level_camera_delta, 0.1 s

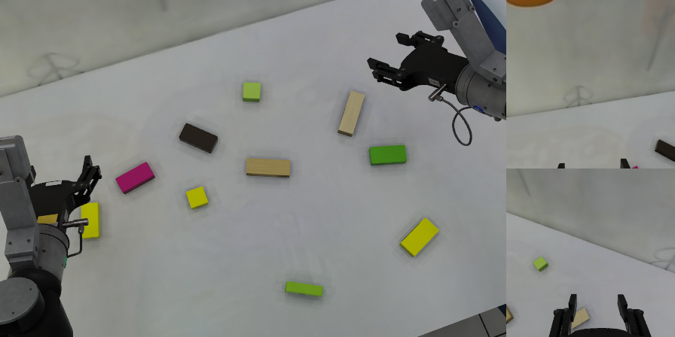R 198 823 404, -55 62 57, 74 3 67, 51. L -263 822 229, -11 61 78, 99 -1 15, 70. Camera 980, 0 96 27, 100 0 0

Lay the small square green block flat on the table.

R475505504493486491499 L501500502494509500500
